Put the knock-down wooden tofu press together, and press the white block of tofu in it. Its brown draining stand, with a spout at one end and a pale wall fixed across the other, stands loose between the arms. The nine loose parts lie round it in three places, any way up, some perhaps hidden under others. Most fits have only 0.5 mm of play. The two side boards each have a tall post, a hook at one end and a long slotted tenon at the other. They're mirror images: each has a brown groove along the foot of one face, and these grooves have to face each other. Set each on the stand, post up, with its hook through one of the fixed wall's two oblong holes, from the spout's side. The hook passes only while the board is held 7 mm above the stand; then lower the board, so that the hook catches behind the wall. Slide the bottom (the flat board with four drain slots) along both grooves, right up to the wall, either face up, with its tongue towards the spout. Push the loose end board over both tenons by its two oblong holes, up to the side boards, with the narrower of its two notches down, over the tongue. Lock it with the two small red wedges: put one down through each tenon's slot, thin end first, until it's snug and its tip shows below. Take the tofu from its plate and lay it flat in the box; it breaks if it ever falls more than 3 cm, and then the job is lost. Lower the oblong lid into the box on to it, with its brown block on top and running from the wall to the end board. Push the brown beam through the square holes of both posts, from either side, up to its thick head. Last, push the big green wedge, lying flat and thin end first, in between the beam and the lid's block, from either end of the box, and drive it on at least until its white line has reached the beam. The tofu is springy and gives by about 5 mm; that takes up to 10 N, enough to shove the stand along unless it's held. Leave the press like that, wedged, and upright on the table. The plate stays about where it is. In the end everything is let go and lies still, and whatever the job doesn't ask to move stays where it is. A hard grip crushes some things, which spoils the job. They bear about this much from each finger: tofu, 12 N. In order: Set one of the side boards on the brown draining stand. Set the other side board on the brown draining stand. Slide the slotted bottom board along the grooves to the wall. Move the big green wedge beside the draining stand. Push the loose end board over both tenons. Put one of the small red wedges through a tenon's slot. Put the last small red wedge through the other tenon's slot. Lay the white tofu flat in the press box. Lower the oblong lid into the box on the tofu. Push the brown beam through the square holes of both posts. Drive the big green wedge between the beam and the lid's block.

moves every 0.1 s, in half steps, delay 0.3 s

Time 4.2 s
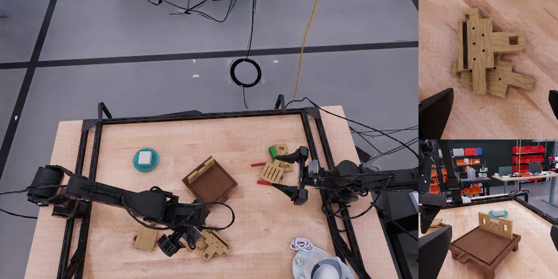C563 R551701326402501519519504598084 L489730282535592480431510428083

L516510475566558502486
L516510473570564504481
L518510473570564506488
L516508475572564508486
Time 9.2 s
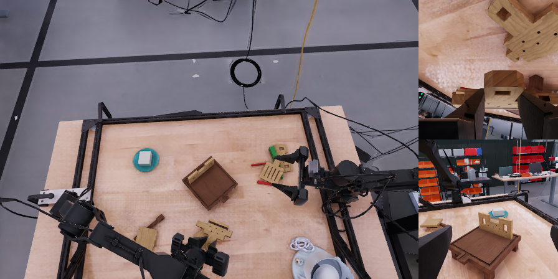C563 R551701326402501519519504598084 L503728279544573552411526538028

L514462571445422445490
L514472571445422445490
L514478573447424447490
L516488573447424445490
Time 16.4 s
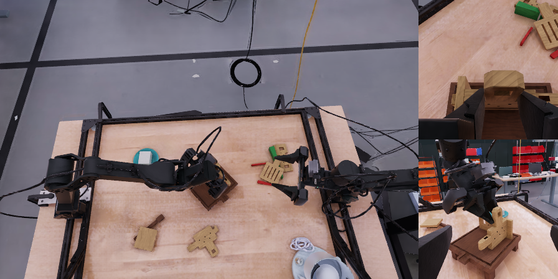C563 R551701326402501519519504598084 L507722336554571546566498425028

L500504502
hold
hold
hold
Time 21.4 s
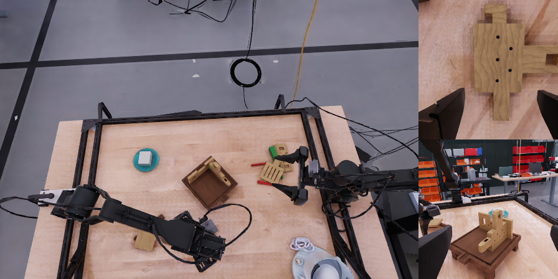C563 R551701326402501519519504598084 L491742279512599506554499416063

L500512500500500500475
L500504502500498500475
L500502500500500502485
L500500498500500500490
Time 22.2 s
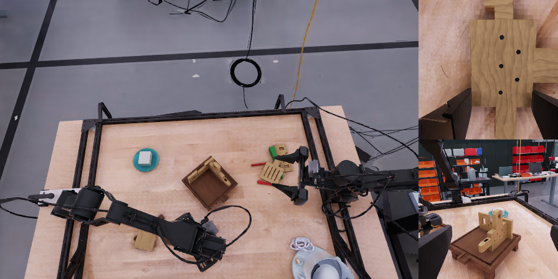C563 R551701326402501519519504598084 L491748279512599507554499416050

L502444498
L500454500
L502474498
L500490500
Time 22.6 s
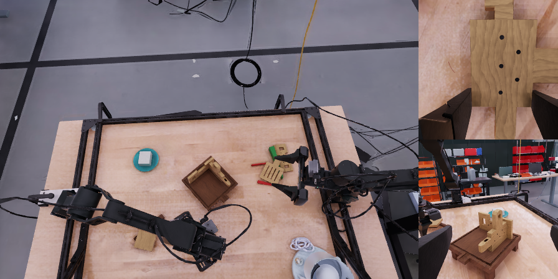C563 R551701326402501519519504598084 L491743279511599507554500416050

hold
hold
hold
hold
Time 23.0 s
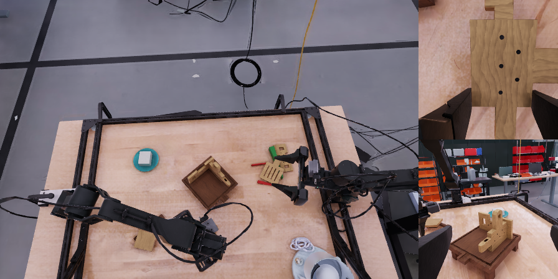C563 R551701326402501519519504598084 L491739279511599507554499416050

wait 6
R496492498486498501500 L501488510503496490490
R494482494474496502500 L503478522507492482490
R485466489448494503489 L505458544512482465490
R477454487428492502489 L508440559517474451490
R463444484406490502481 L510422575518464437490
R453440483394490500487 L509414585518458429490
R445438485388494497482 L509410585514454427490
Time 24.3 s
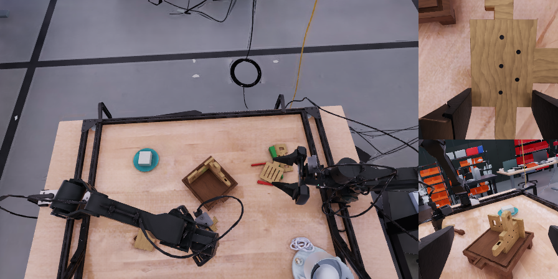C563 R549697325401504515516528595078 L492733285527595514560494420050

R441440486388496495488 L507410585512452427490
R432452492388498491483 L507410585508450426490
R426460496389498487489 L505412584504450426490
R422470501389500483493 L502426570500456438490
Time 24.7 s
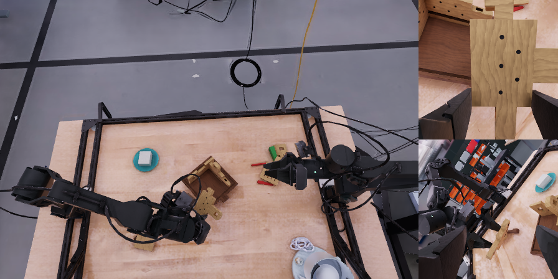C563 R541687322401511505511579560058 L494718299558574534571474435050

R419474507391504481500 L500438558499464448490
R425484508403504480500 L502462536500476468490
R433488508415504481500 L501478522499486482490
R455496507443504487500 L501488512499492490490
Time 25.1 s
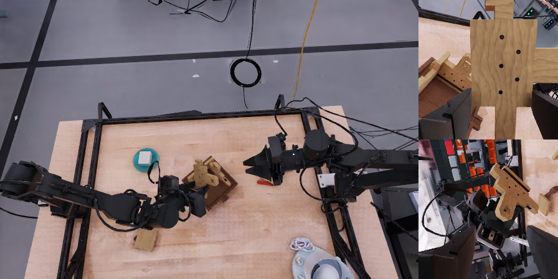C563 R524680322403521491523595477042 L496699316570536561567438459050

R472498506464504492500 L502492508498494492490
R484500505482502495500 L500496504
R488498505488502497500
R494500502494500500500
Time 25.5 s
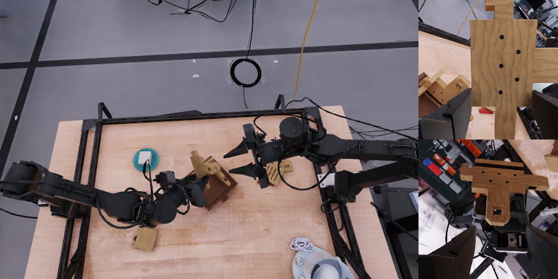C563 R513679323405525483530568433041 L497695321568527568562429466050

hold
hold
hold
hold
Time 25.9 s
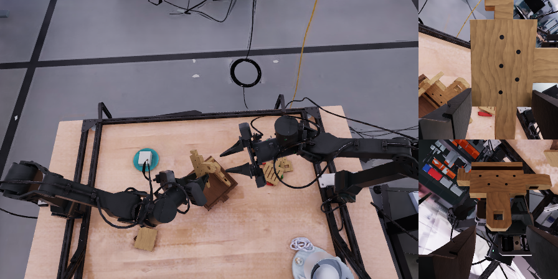C563 R511679324405526482531562428041 L497694321568526569562429466050

R482504497
R464508494
R460508492
R466504494
R472504494
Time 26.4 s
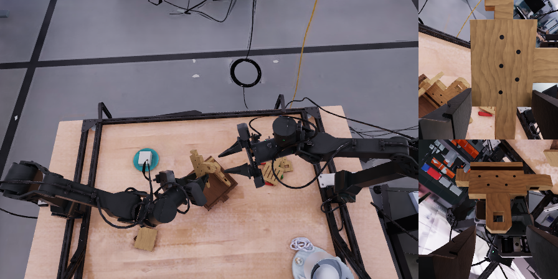C563 R508680324405526481531562428041 L497694321568526569562429466050

R478504497
R488502499498500500475
R496498500500500500475
R500500500500500500484
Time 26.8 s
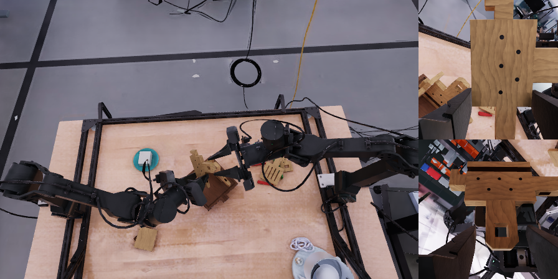C563 R502681322405526482531563428041 L497694321568526569562429466050

R500500500500500500489
R500502500500500500489
R500500500500500500489
hold
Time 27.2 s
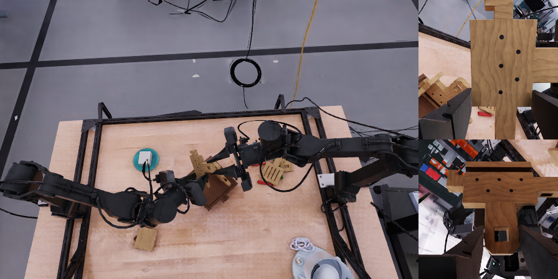C563 R501682322405526481531562428028 L497694321568526569562429467050

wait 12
L500498500500500498514
L500500500500500500510
L500500500500500500507
hold
hold
hold
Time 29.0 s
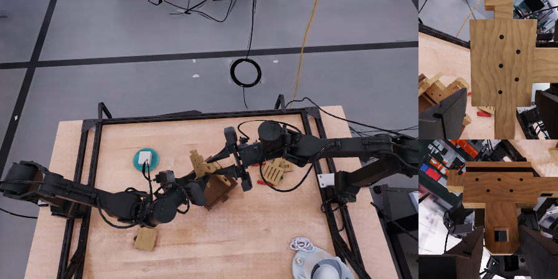C563 R501682322405526481531562428028 L497694321568526569561428467060

L493496490502500502500
L483492481502500504500
R498498498497498490490 L466488466
R496494498493494478490 L453484457
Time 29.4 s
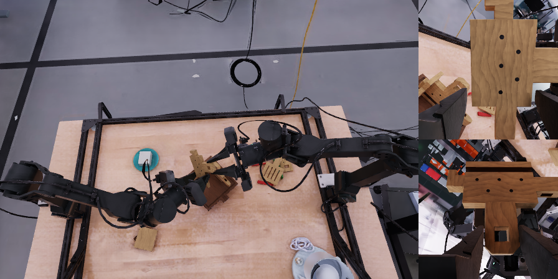C563 R501682322405526481531562428028 L497694321568526569561428467060

R492504494486490459490 L431504474511520521500
R493518490481486447490 L418524497520540541500
R493564488476486440490 L415538513529552548500
R491602487472486436490 L415534513532554542500
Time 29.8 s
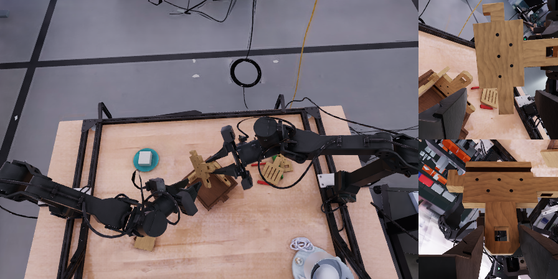C563 R500681322409535478539556427028 L489692315568527568563431464060

R491626487473490444490 L419534513534554532500
R493624488477492455490 L421532513534552526500
R490608497482494469490 L425532512535550518500
R488588505487496477490 L429528512537548512500
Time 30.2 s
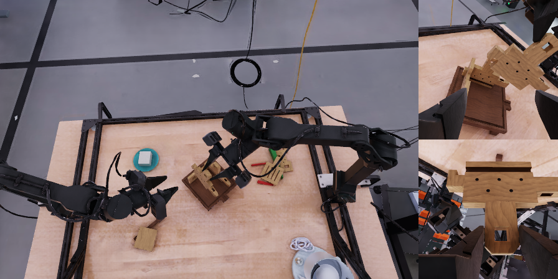C563 R499695320432563462562521425028 L471698316579538548561460432060

R487554513495498490490 L439526508536544508500
R487532515 L445528507532538508500
R492510508 L464518504520526505500
R496504502 L480510503512514503500
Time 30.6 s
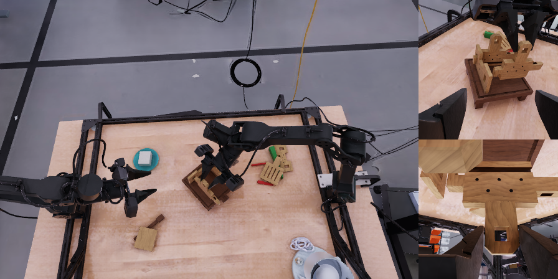C563 R497715320448571452567499425028 L457704319588539528536485408060

L494500502506504498500
hold
hold
hold
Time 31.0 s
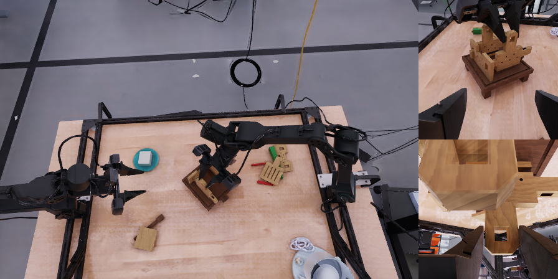C563 R496718321448571452567499426028 L450707320590538519521498402060

hold
R500502500
R498502502
R496500506
R494500506
R496500504
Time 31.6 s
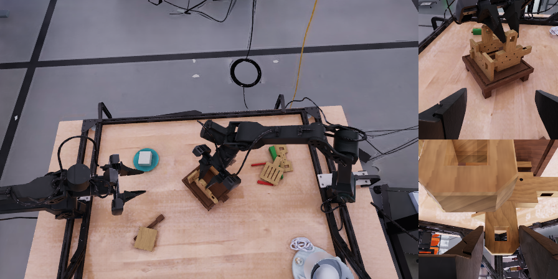C563 R496718321448571452567499426028 L450707320591538519521499402060

R494498506
R496500504
hold
hold
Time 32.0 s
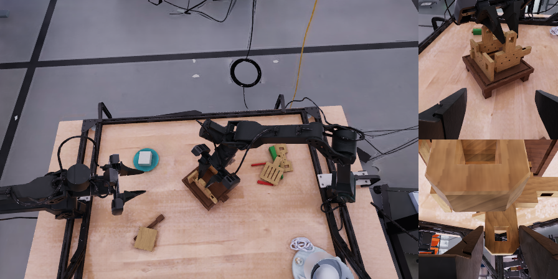C563 R495718322449571451567498426028 L450707320591538519521499402060

hold
R500500500
R502498496
R504498494
R504500494
R504502496
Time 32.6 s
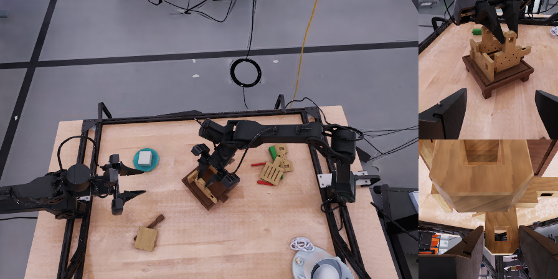C563 R495718322449571451567498426028 L450707320591538519521499402060

R502500496
R500502500
R498500502
R496498506
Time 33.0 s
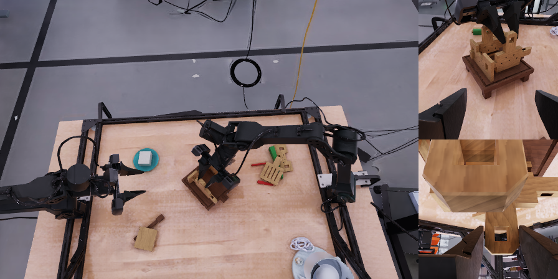C563 R495718321448571452567499426028 L450707320591538519521499402060

R498500506
hold
hold
hold
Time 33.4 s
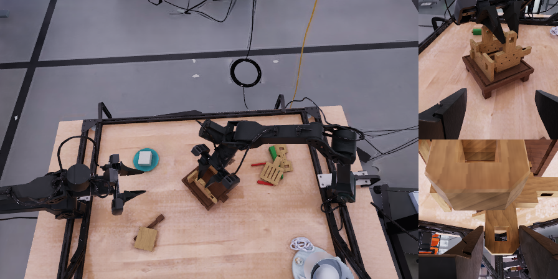C563 R495718322449571451567498426028 L450707320591538519521499402060

hold
R500498498
R502498496
R502498496
R502498496500502500490
R502500498
hold
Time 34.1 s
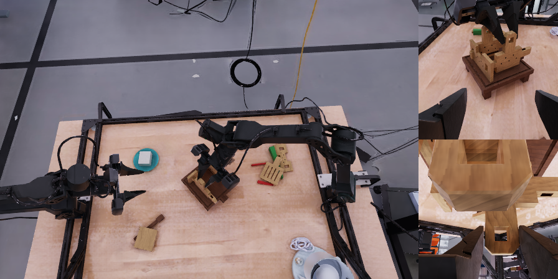C563 R495718322448571452567498426028 L450707320591538519521499402060

R500502500
hold
R500500502
R500502500
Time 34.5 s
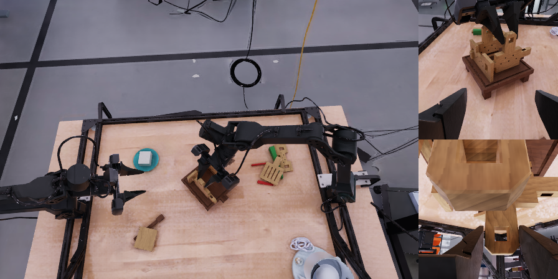C563 R495718322448571453566499425028 L450707320591538519521499402060

R498502502
R498502502
R498500504
R496498504
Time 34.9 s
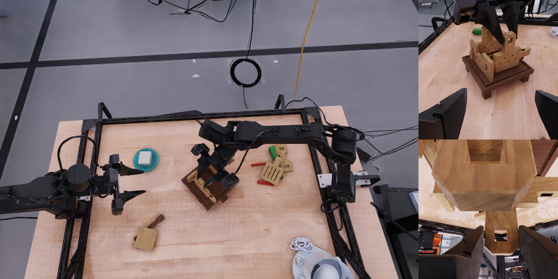C563 R494718322448571453566499425028 L450707320591538519521499402060

hold
hold
hold
hold
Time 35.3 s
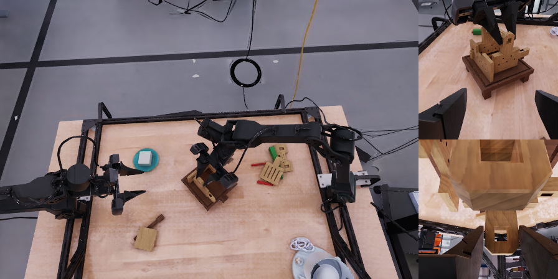C563 R494718323448571453566499425028 L450707320591538519521499402060

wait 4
R496500504
R493502510
R491500511
R493500510
R498504504
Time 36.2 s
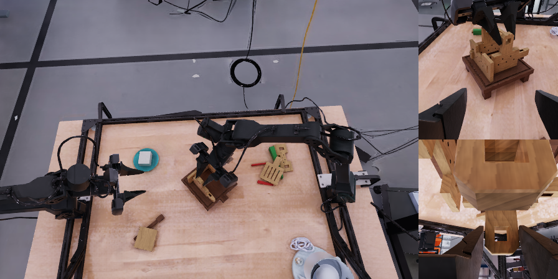C563 R493718323448571453566499425028 L450707320591538519521499402060

R498508502
R500510500
R500512498
R500510498
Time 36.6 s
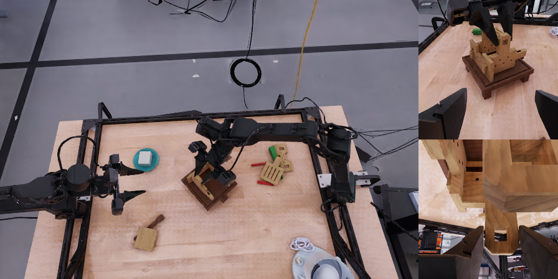C563 R492718325448571452566499425028 L450707320591538519521499402060

R500506500
R500502502
hold
hold
